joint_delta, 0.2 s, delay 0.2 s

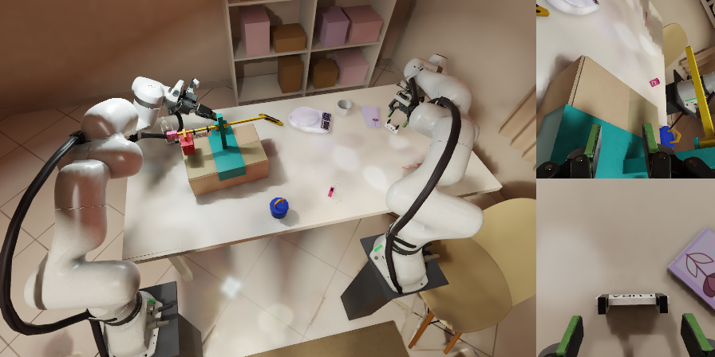R joints -39 69 13 -43 1 91 -144, 623 -808 47, -17 38 -91, 91 41 0, 85. L joints -9 55 -7 -61 -60 98 61, 668 83 223, -30 -86 -41, -65 -13 75, 38. Camera -306 84 1084, 57 -13 -81, -23 -97 0

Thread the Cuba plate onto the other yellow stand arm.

R502503499492498509500501
